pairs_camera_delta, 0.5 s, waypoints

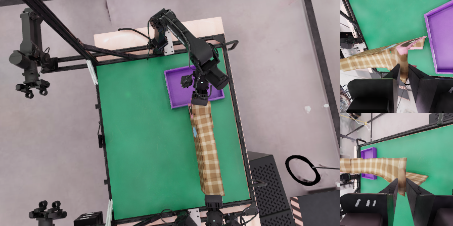R 180 344 888, 20 -47 86, 17 88 44, 12. L 124 -62 937, -1 60 80, 15 -79 60, 12. Camera 1214, -1 -12 -99

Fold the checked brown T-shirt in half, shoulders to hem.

R: position x=-28 y=+5 z=+16 rotation rx=-0.8 ry=-2.5 rz=+0.0 grip=-12 | L: position x=-28 y=+6 z=+15 rotation rx=+2.7 ry=-2.1 rz=+0.0 grip=-12
